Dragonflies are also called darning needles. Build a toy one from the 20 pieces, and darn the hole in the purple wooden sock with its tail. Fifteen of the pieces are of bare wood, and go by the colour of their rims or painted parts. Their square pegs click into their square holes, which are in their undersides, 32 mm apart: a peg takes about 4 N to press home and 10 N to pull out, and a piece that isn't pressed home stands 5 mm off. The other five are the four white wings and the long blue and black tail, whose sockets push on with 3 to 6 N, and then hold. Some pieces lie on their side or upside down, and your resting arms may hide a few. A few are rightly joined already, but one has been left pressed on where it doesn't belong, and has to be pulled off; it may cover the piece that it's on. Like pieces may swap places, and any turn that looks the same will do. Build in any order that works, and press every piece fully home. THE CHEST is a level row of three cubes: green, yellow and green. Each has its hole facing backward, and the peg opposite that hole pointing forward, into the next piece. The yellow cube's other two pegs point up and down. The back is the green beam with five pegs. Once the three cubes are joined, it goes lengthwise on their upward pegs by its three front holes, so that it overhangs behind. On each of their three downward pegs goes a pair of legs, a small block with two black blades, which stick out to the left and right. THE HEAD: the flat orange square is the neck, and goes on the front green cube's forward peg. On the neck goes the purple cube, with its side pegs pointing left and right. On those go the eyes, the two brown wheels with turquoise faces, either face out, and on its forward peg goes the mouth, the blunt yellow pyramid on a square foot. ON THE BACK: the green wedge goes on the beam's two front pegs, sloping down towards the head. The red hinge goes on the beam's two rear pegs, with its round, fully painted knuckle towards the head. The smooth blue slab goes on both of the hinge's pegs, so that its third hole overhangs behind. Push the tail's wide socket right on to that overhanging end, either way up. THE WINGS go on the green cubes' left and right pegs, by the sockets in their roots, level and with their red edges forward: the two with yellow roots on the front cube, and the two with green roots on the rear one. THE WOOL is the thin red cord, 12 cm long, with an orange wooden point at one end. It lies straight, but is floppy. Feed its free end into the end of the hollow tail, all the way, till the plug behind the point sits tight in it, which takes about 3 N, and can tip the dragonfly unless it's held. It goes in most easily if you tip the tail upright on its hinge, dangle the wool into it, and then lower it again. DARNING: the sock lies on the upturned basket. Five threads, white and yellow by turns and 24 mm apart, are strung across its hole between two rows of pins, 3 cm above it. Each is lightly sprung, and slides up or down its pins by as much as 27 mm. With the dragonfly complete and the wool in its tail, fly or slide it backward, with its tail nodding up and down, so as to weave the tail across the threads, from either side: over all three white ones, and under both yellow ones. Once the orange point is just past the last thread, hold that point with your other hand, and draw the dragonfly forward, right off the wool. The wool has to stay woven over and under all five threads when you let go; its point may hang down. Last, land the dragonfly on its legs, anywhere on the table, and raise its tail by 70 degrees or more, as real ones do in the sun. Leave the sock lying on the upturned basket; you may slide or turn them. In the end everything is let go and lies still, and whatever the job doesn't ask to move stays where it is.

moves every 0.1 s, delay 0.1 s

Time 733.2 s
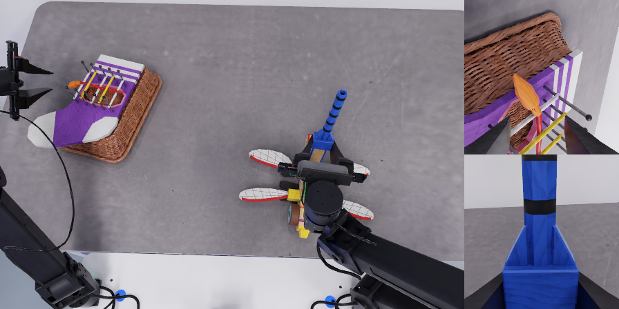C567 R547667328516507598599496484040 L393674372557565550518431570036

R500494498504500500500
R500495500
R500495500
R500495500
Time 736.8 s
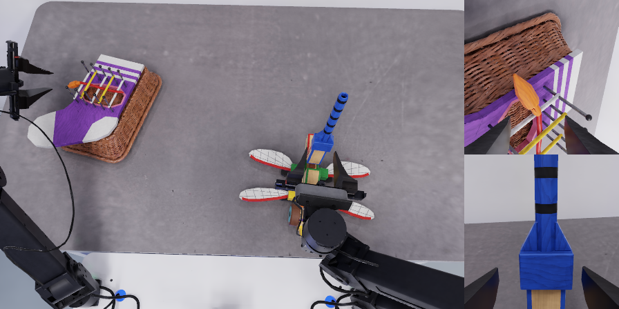C567 R544664316515503599599498485057 L393674372557565550518431570036

R501504488
R502505496
R501505499
R500504499
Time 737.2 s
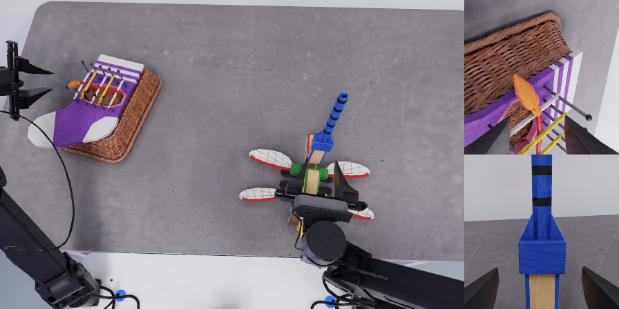C567 R545664315516504599599497484057 L393674372557565550518431570036

R500503499
R500503499
R500503500
R500503500
R500503500
R500503500
R501503500
R501503500
R500503500
R500503500
R500503500
R500503500
R500503500
R500503500
R500503500
R500503500
R500503500
R500502500
R500502500
R500503500
R500503500
R500502500
R501502500
R501502500
R500503500
R500504500
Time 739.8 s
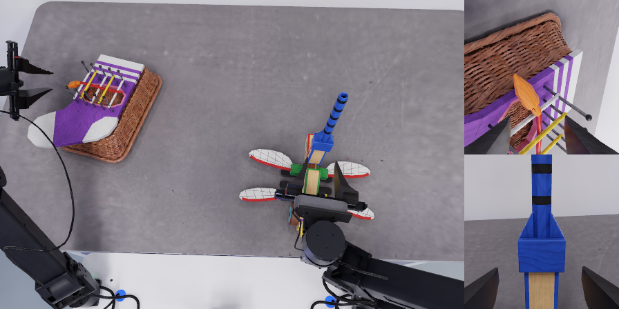C567 R545664315516503599599497484057 L393674372557565550518431570036

R500503500
R500503500
R500503500
R500503500
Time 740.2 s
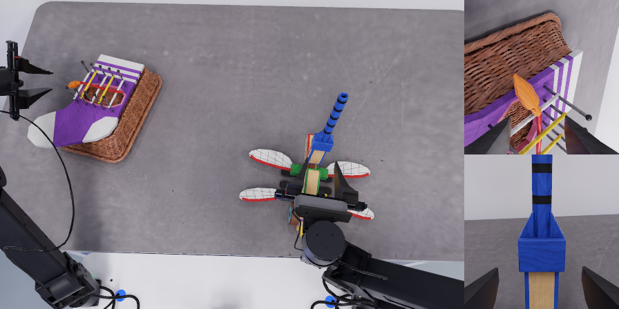C567 R545664315516504599599497484057 L393674372557565550518431570036

R500503499
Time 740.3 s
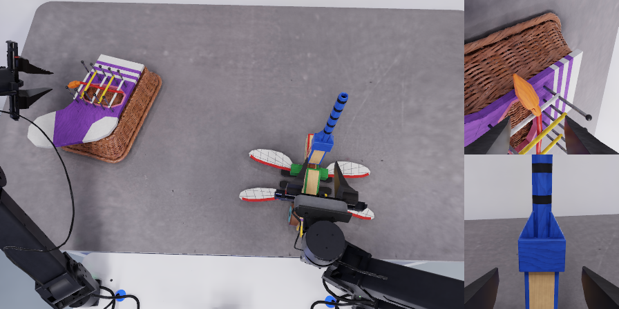C567 R545664315516504599599497484057 L393674372557565550518431570036

done
